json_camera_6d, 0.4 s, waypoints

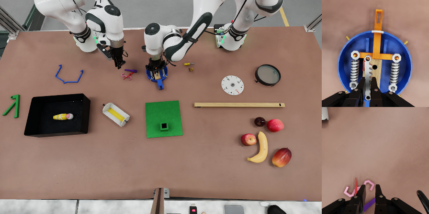R -278 -267 985, -18 49 85, -70 -68 24, 21. L -31 -239 1019, 1 32 95, 96 -28 8, 12. Camera 939, -2 -33 -94
{"right": {"position": [-0.278, -0.267, 0.985], "rotation": [-0.695, 0.551, -0.462, -0.696, -0.678, 0.237], "gripper": 0.021}, "left": {"position": [-0.031, -0.239, 1.019], "rotation": [-0.292, -0.906, 0.306, 0.956, -0.282, 0.079], "gripper": 0.012}}

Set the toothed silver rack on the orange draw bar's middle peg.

{"right": {"position": [-0.278, -0.266, 0.985], "rotation": [-0.696, 0.551, -0.460, -0.694, -0.680, 0.235], "gripper": 0.021}, "left": {"position": [-0.034, -0.237, 1.023], "rotation": [-0.297, -0.902, 0.313, 0.955, -0.288, 0.078], "gripper": 0.000}}
